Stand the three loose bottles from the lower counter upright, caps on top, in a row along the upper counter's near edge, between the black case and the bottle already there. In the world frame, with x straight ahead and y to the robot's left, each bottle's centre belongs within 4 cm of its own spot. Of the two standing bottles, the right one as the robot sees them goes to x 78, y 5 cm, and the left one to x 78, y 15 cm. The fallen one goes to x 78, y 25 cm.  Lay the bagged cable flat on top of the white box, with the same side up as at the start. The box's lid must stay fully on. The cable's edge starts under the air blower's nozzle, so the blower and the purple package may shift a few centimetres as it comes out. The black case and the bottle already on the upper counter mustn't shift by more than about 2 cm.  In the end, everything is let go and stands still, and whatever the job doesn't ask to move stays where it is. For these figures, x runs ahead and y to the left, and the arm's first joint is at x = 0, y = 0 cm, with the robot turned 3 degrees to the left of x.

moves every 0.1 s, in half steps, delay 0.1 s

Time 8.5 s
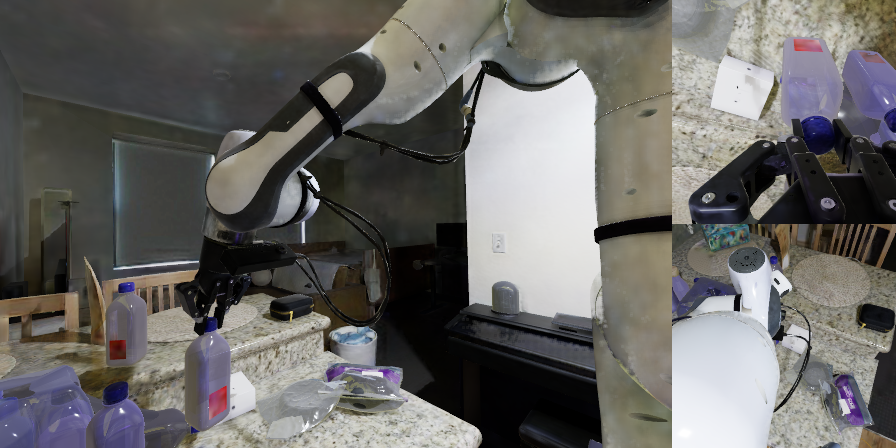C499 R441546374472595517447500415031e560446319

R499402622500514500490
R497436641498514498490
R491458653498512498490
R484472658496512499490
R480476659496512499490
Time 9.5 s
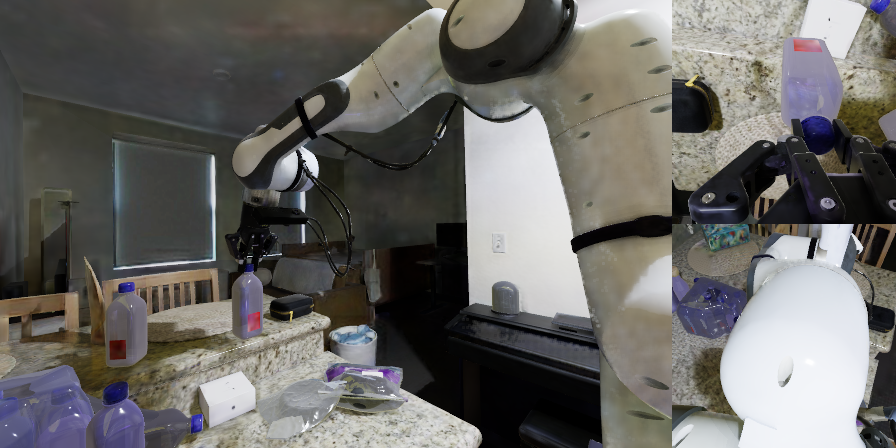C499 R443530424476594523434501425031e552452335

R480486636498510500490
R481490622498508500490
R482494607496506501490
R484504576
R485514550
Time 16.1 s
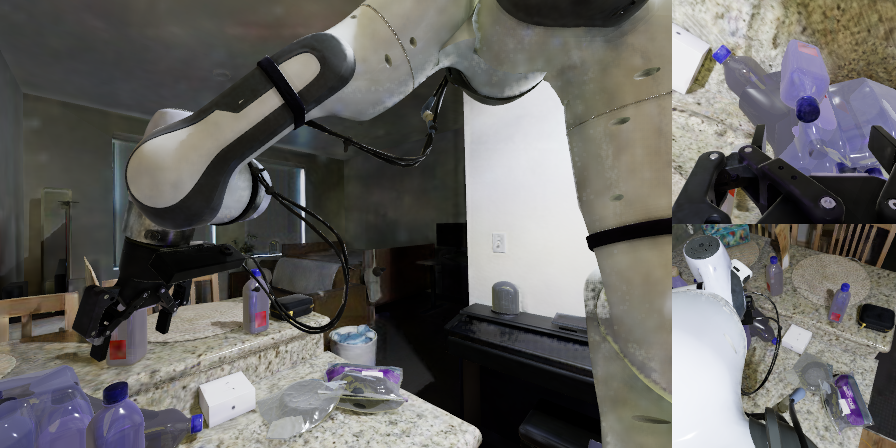C499 R422549351470595511469501405087e551449321

R474512505
R476500505498506502500
R478496504498506502500
R478496504
R480496504
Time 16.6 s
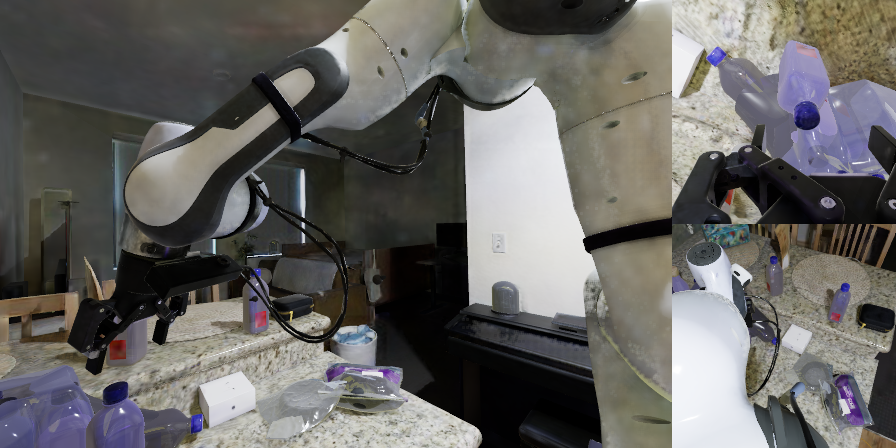C499 R421552351470595511468500405087e549450322

R482498503
R488502502
R494502501
hold
hold
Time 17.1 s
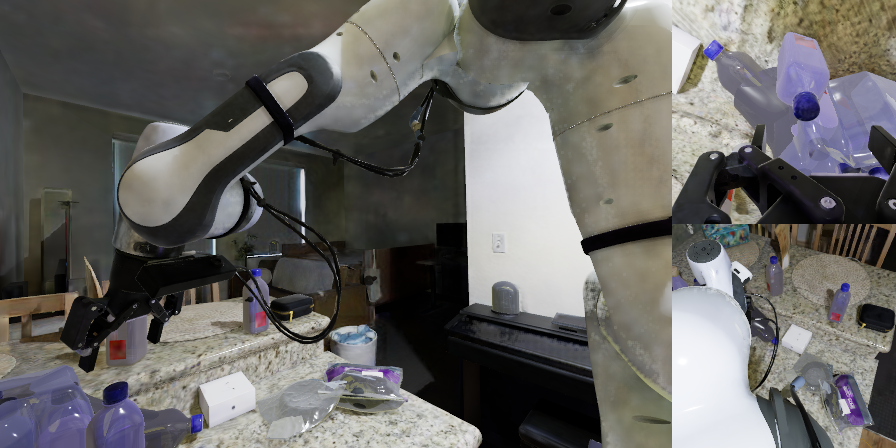C499 R418552351469595510466499406087e547451323

R504498499
R506498499
R506498499
R506498501
R506500501
R506498501
R504498499
R504498499
R504498499
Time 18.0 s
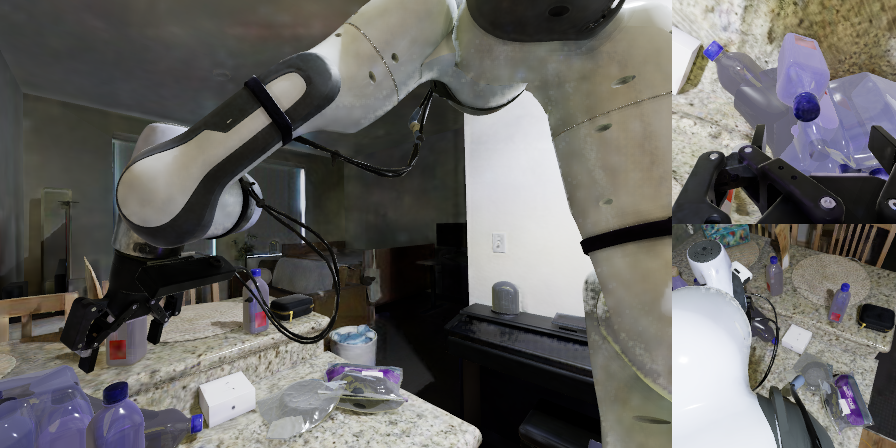C499 R418552352470595510466500406087e547451323

R497528505500500500480
R491558508500500500480
R483578509500500500482
R475588507500500502492
R469578506
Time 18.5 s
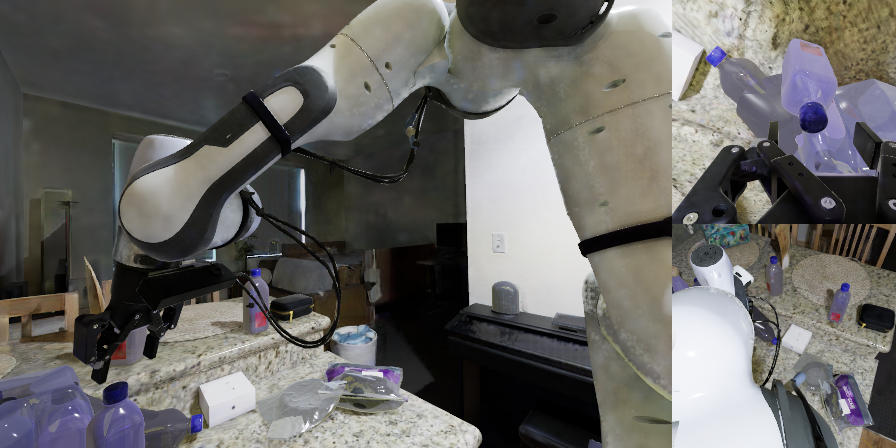C499 R419558353472595511466501406067e545452324

R468562502499500506500
R472538501497500507500
R474518501497500507500
R478508500499500506500
R480504500499500506500
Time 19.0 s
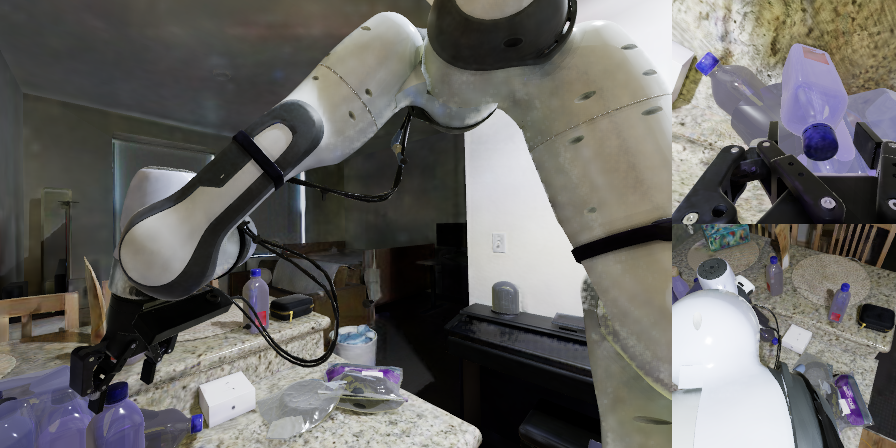C499 R417567353472595511467501406067e540455327

R482506500499500506500
R484506499499500506500
R486508501
R490506500
R494504501
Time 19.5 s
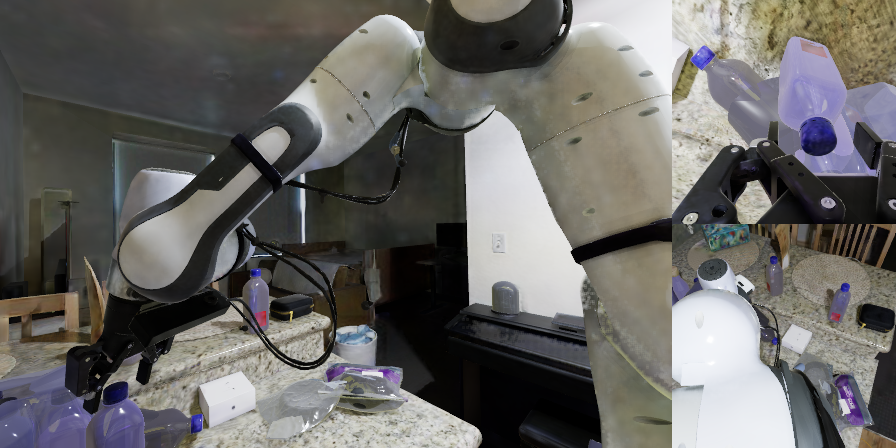C499 R415567353470595511467500406067e539456328

hold
hold
hold
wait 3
R502500500500500500460
R502500500500500500460
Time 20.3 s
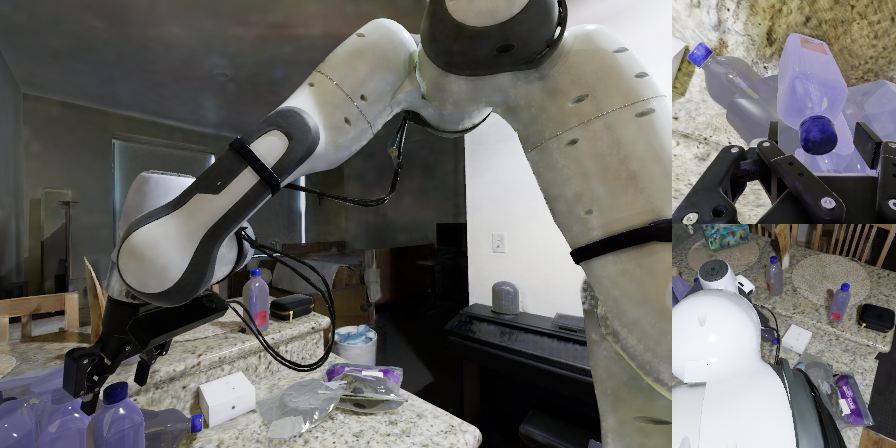C499 R414567353469595511467500406066e538456328

R502500500500500500460
R502500500500500500460
R502500500500500500460
R502500500500500500464
R502500502500500500469
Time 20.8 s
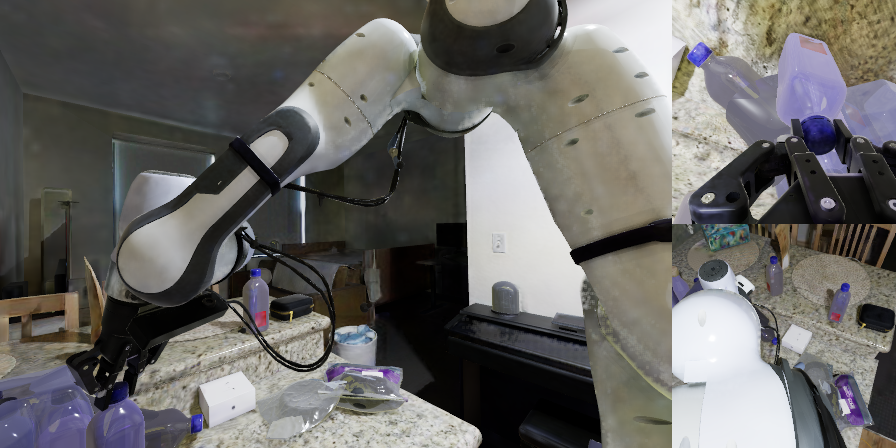C499 R414567353469595511467500406031e539456328

R502500502500500500469
R502500502500500500469
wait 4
R502484502
R502468502500502500490
R503436506500506500490
R504404509500508500490
R505362517500512500490
R504332520498514500490
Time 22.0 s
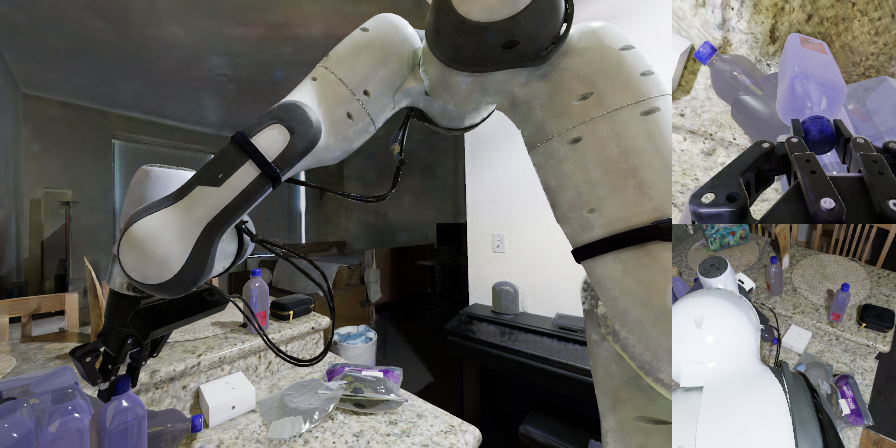C499 R415561355470594512464501407031e541455327

R506324540498516500490
R506330554498516500490
R509366586498516498490
R509398610496516499490
R509434629496514499490
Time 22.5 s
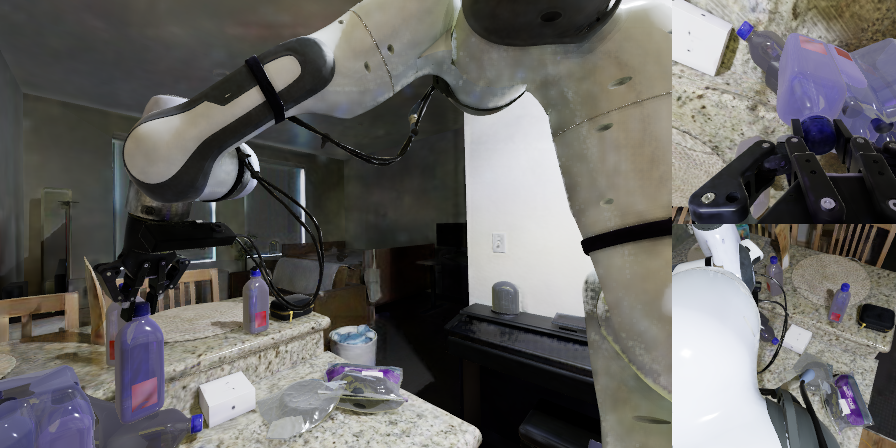C499 R416537366471594517454502411031e547451324

R506454637496512499490
R501466638494510499490
R494470636494508501490
R490470634494506501490
R488468637494506501490
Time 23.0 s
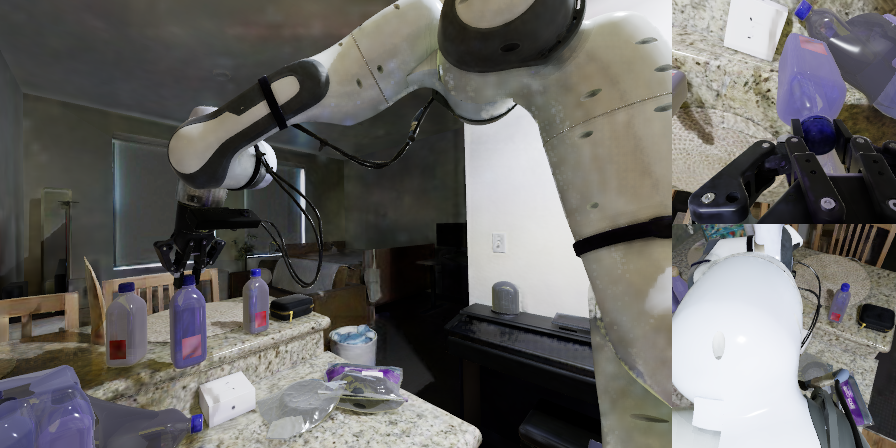C499 R422532397474594521443503418031e546454332

R486470629494506501490
R486474625494506501490
R485478619494504503490
R484482615494504503490
R483486599494504503490
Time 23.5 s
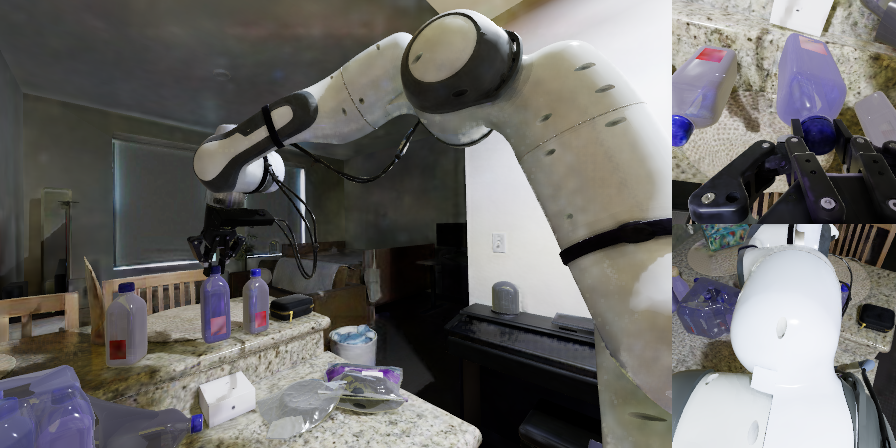C499 R424531422476594523437503423031e540460341

R482490585494502503490
R478500553493498503490
R477508529493496503490
R477514509494494503490
R480516500494494503490
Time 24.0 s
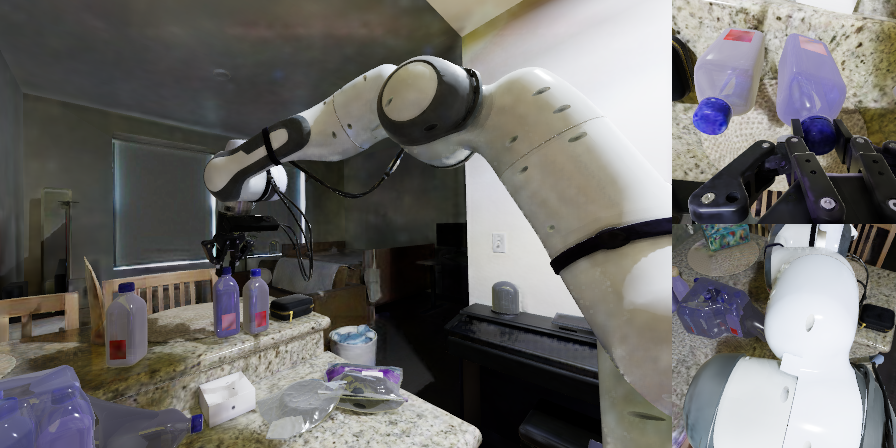C499 R424535433477595523434502425031e536465347

R481510498496494503490
R481504498497494505490
R481496498497494507490
R483496497497494505490
R483496497497494505490
R483496497497494505490
R483496497497494505490
R483496497497494505490
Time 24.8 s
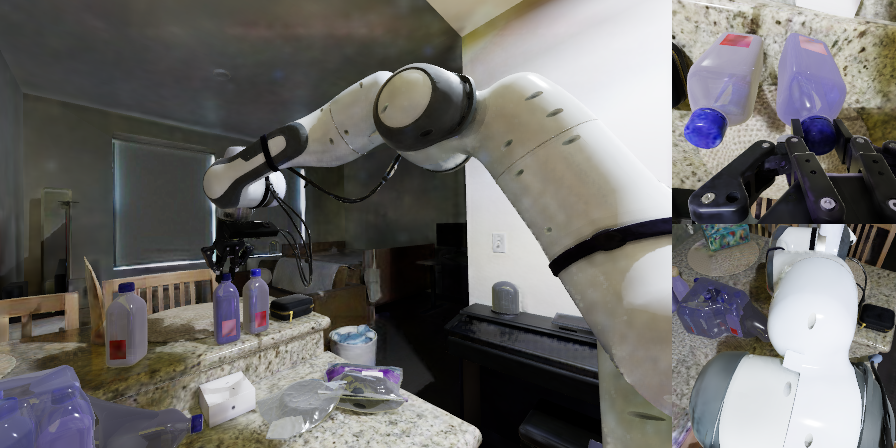C499 R424538433478595522434502425031e535467348

R484496499499494504490
R486496501
R490496500
R494496499
R496496499
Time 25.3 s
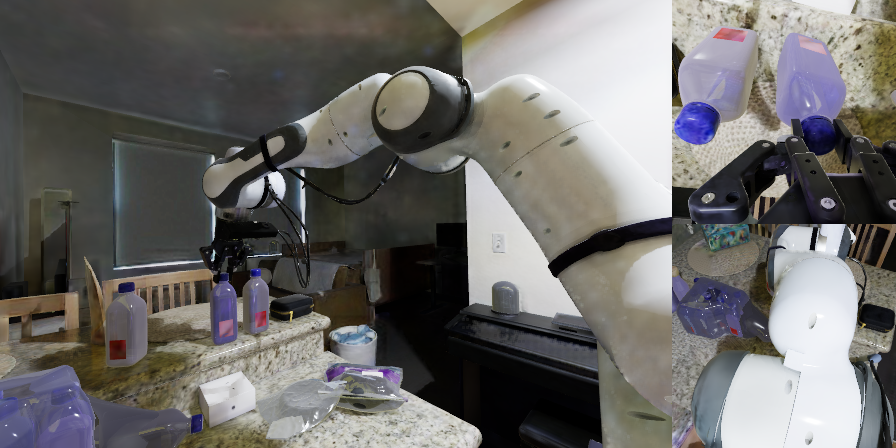C499 R422538433476595521436501423031e535467349

R498496498
R500496500
R502496502
R502496502
R502496502
R502496502
R502496502
R502496502
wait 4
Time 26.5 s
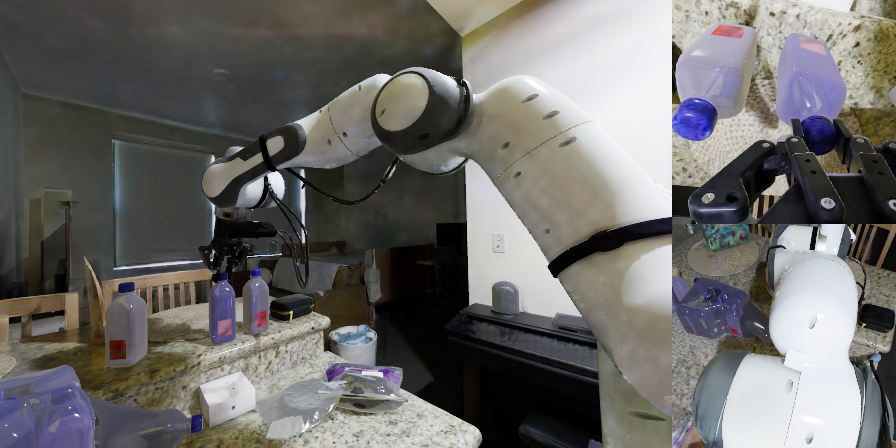C499 R422538433475595521436500423031e535468349

R502500498500500500529
R502500498500500500529
R502500498500502500529
R506504497498502498522
R507514495498502498513
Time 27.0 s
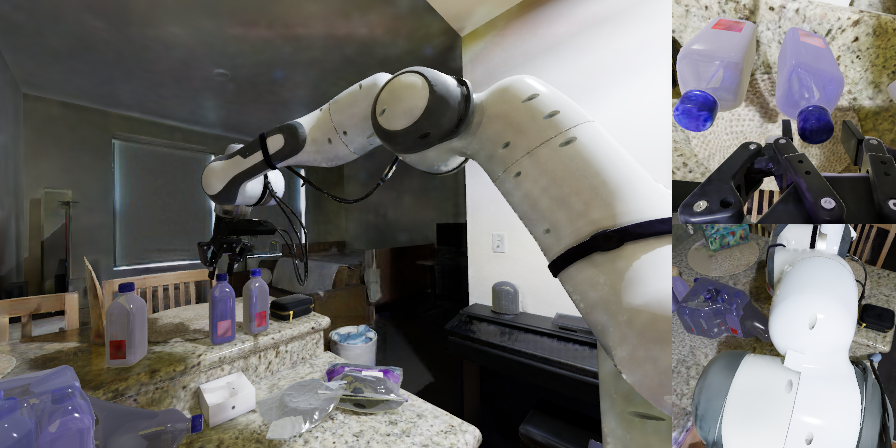C499 R421536434474594522436500423051e535467349

R507518495
R507518495
R507516495
R503510495
R502506498
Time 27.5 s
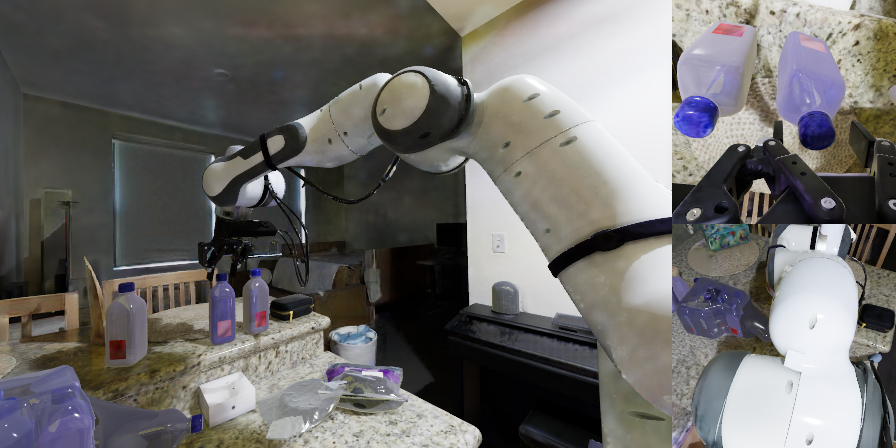C499 R422538433475595521436500423060e535467349

hold
hold
hold
R507468493
R516438487
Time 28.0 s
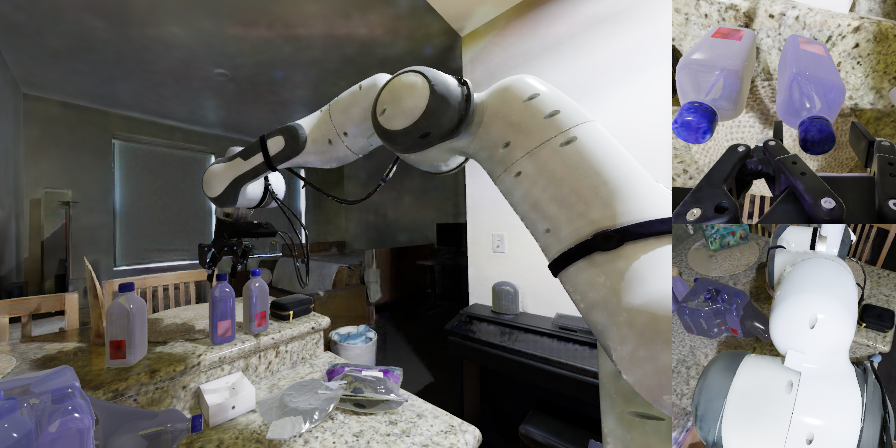C499 R422538433475595521436500423060e535467348

R523432463492514502528
R533438441484528501528
R535474416472550501525
R535508399464564501516
R533534390460574502507
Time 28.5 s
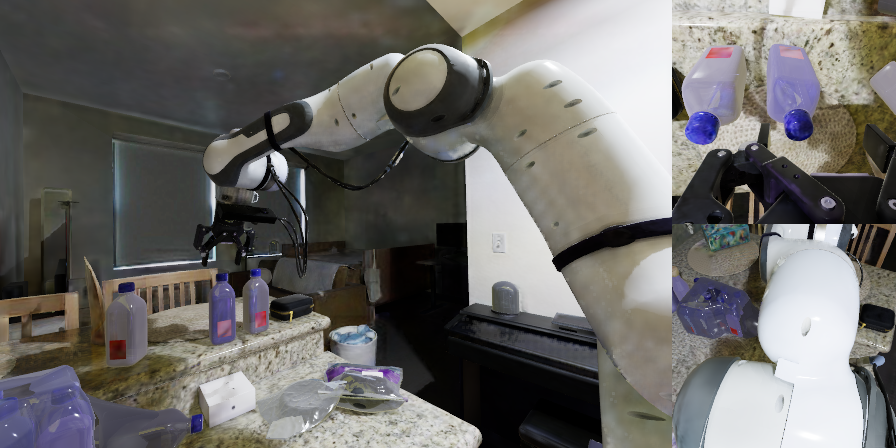C499 R425529424475596515421489439088e539462344

R535546387457578500500
R536548391457580500500
R539546395458580502500
R536548403460582502500
R532552412460582504500
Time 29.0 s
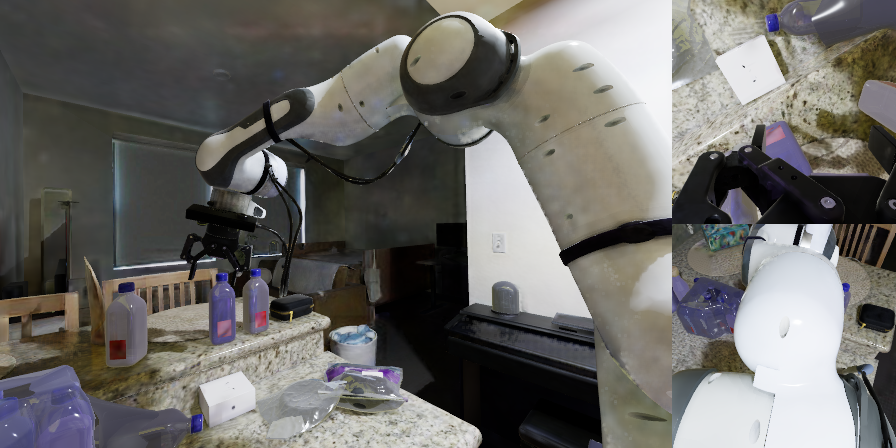C499 R427538406477597500404477485087e542458339

R524560424462582505500
R517566431462582505500
R513576442462584505500
R507580450460584506500
R503588461460582506500
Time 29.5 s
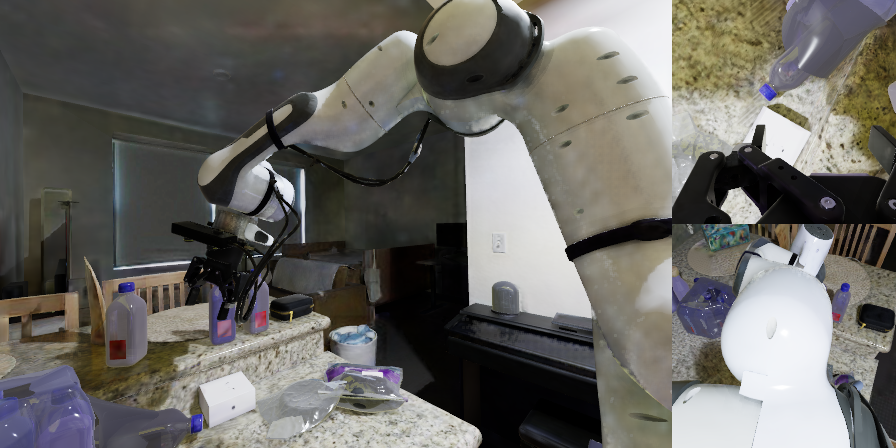C499 R429552391470595487412478543087e544456336

R498594470460582506500
R491600477460582506500
R484606483460582506500
R475598485468566504500
R469590486476552503500
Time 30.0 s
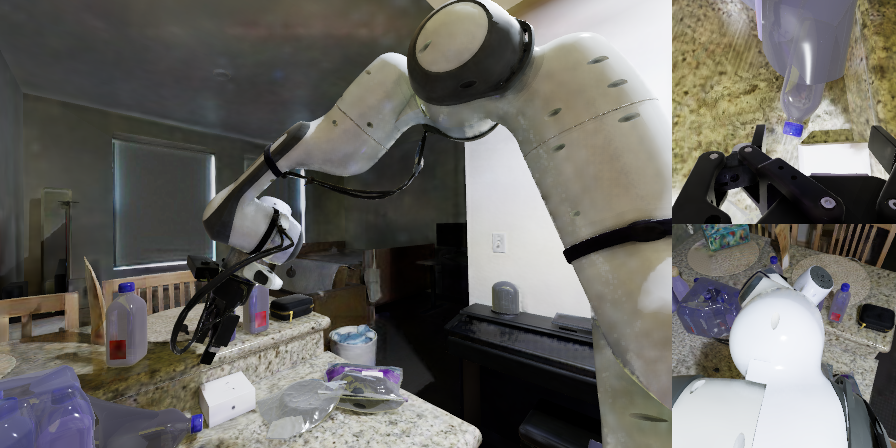C499 R429570386457588481448493585087e542457337

R461576487488530500500
R457568488494516501500
R462544493498508500500
R467522498
R471504506
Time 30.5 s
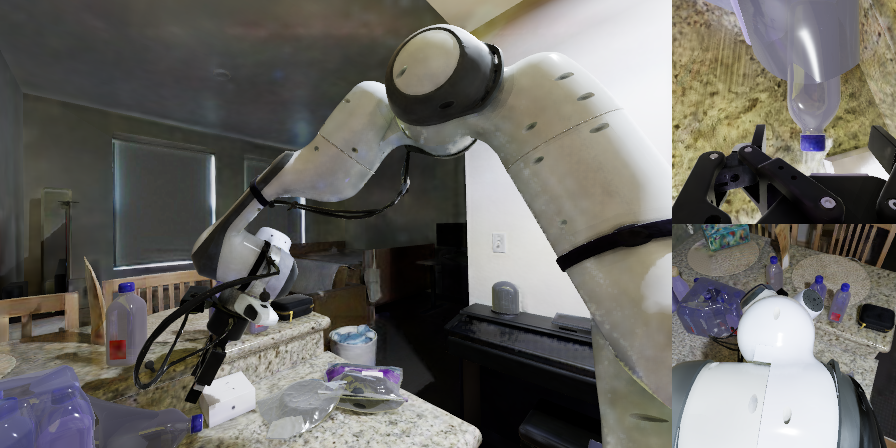C499 R427585382455587481463501593087e536462340

R473496507
R475494507
R476496505
R480500504
R486502503
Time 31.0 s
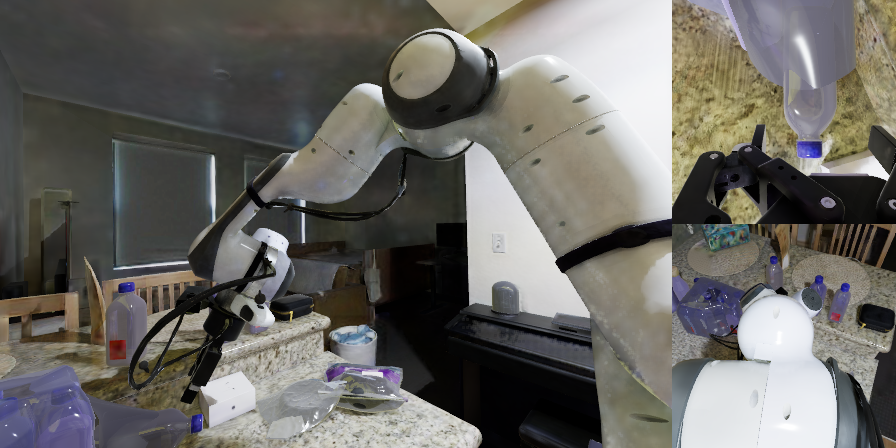C499 R425584383454587482464501593087e535463341

R494504503
R499502504
hold
hold
hold
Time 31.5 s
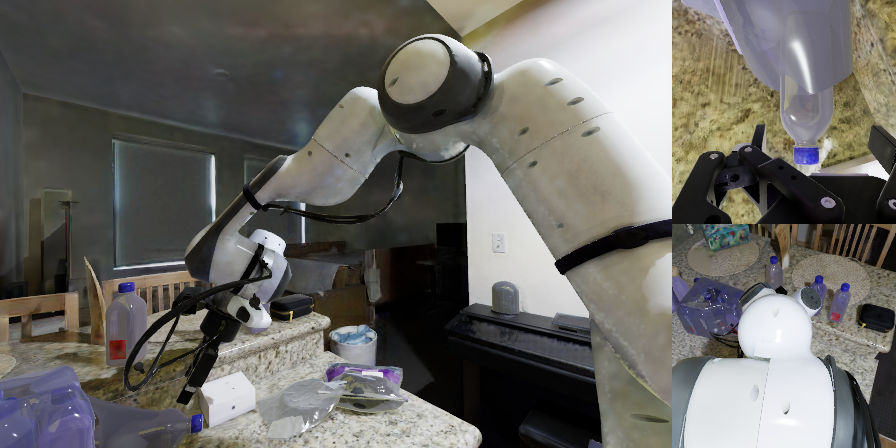C499 R423584383454587482464500593087e533464341

hold
R502498498
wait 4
R489526494
R473552489500496500500
R460574485
R450588485
R449588488
R449582490
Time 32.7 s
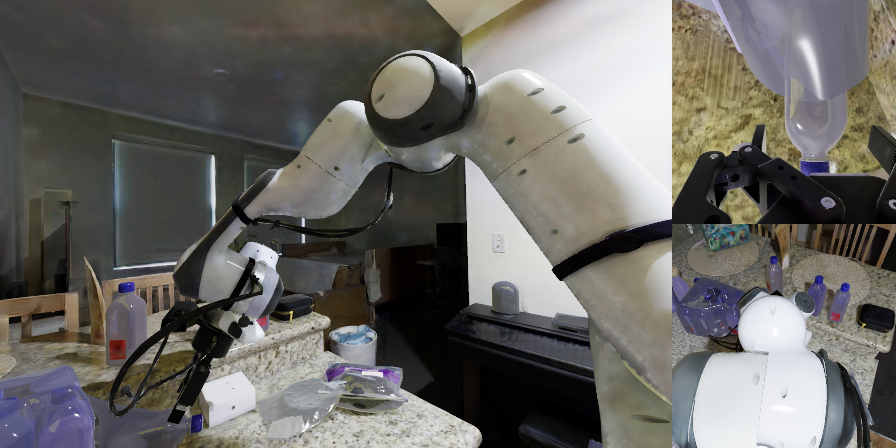C499 R419595380455587481464501593087e528470343

R454566495
R459550498
R470530502
R478516502
R484506503
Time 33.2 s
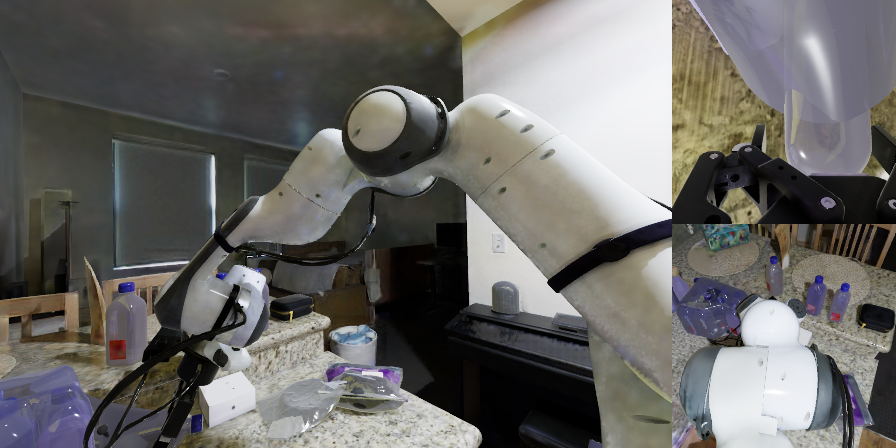C499 R414604379455588482464501593087e522477345

R488502502
R490502500
R492504500
R494506499
R496504501
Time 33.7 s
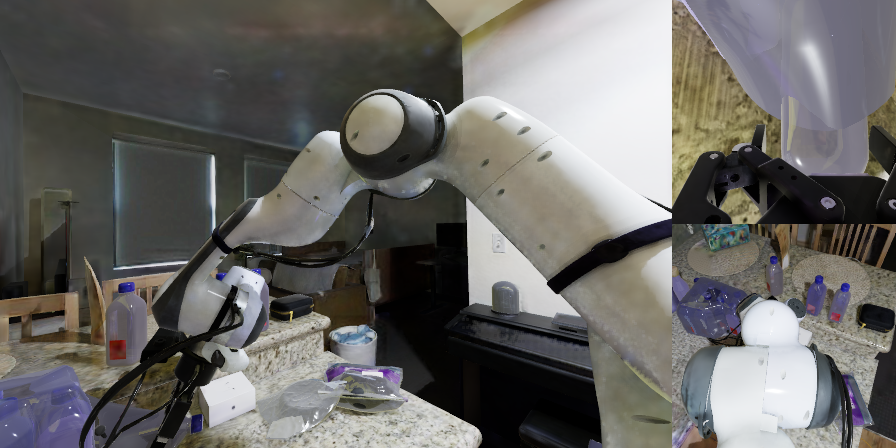C499 R413604379455587482463500593087e522478345

R498502502
hold
hold
hold
hold
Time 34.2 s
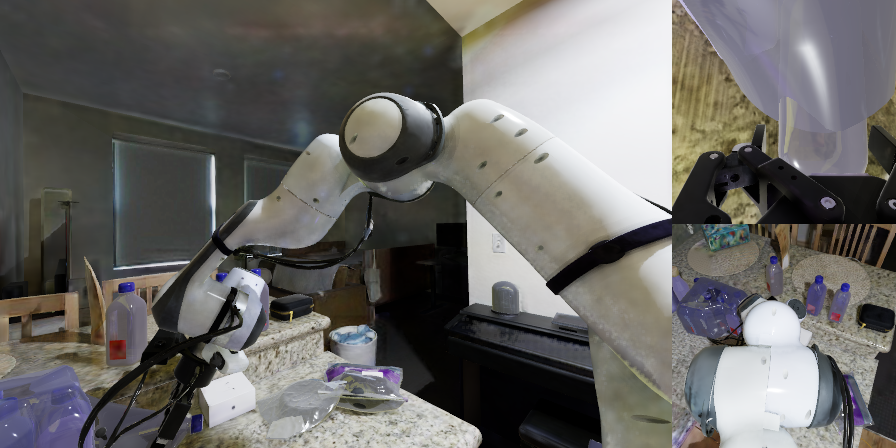C499 R412604379454587481463500593087e521478346

hold
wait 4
R502500500500500500460
R502500500500500500460
R502500500500500500460
R502500500500500500460
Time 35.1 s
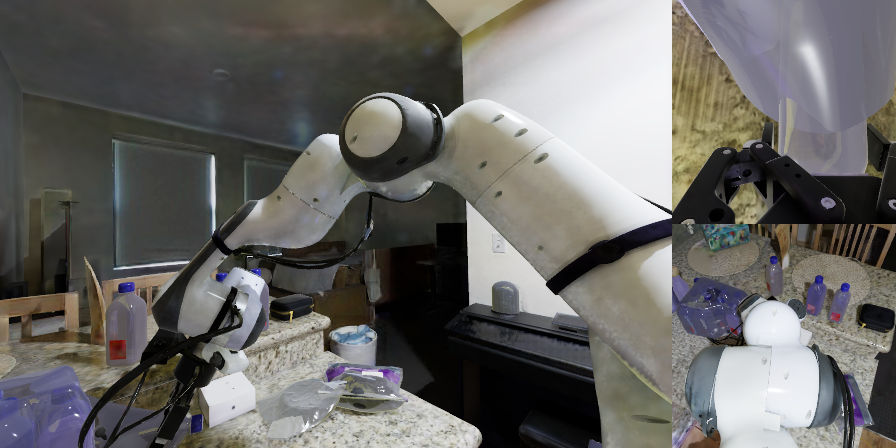C499 R412604379454587481463500593070e521478346

R502500500500500500460
R502500500500500500460
R504502499500500500460
R504502499500500500460
R504502499500500500460
